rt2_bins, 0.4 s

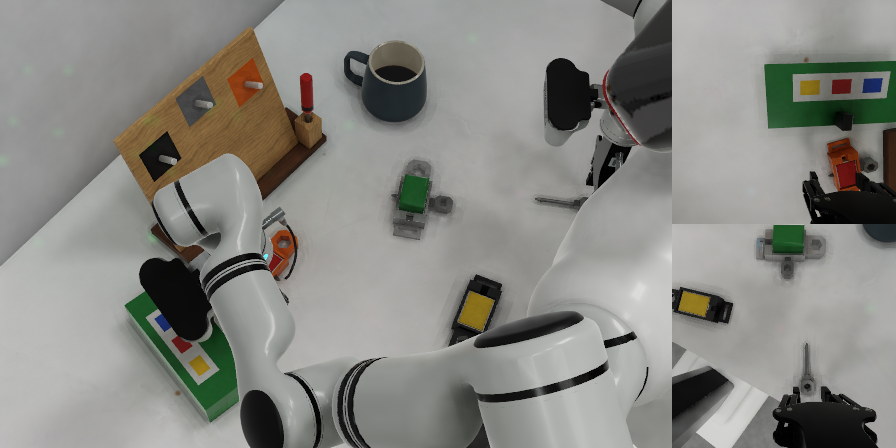R 142 -238 45, 0 0 -100, 54 -84 -1, 32. L 371 143 53, 4 -30 -95, 98 -19 10, 56. Camera -31 463 1079, 33 -37 -87, -75 -66 0

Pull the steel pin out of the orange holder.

0 128 128 128 128 128 128 117 137 132 126 132 137 155 25
